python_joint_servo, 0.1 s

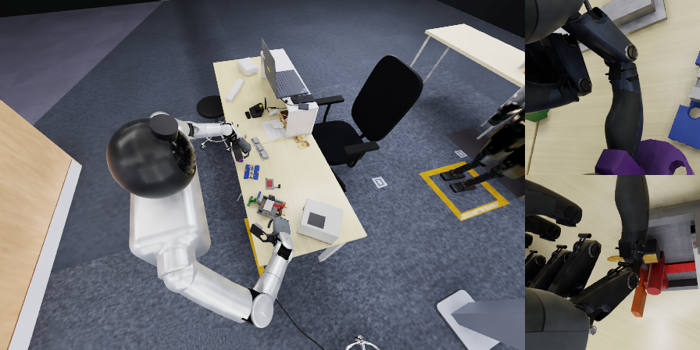R joints -42 -34 67 -82 30 26 -29, 322 -159 71, -31 13 -94, 40 92 0, 38, tips 22 90 51, 6 152 132, -22 87 78, -43 102 82, -63 120 75. L joints -13 37 -16 -97 -19 -60 14, 317 329 89, -43 -11 -90, -89 25 39, 9, tips 20 -61 64, 13 -124 130, -18 -101 59, -38 -117 63, -56 -130 67. Camera 177 -462 1081, 19 52 -83, 94 -34 0
right.servo_j([-0.737, -0.591, 1.177, -1.436, 0.527, 0.450, -0.503])
right.gripper.move(0.038)
right.move_thumb(0.022, 0.090, 0.051)
right.move_index(0.006, 0.152, 0.132)
right.move_middle(-0.022, 0.087, 0.078)
right.move_ring(-0.043, 0.102, 0.082)
right.move_little(-0.063, 0.120, 0.075)
left.servo_j([-0.223, 0.654, -0.283, -1.691, -0.333, -1.050, 0.251])
left.gripper.move(0.009)
left.move_thumb(0.020, -0.061, 0.064)
left.move_index(0.013, -0.124, 0.130)
left.move_middle(-0.018, -0.101, 0.059)
left.move_ring(-0.038, -0.117, 0.063)
left.move_little(-0.056, -0.130, 0.067)

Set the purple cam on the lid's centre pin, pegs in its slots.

right.gripper.move(0.040)
right.move_thumb(0.022, 0.090, 0.050)
right.move_index(0.006, 0.151, 0.132)
left.servo_j([-0.255, 0.675, -0.323, -1.684, -0.287, -1.053, 0.276])
left.gripper.move(0.000)
left.move_thumb(0.020, -0.060, 0.064)
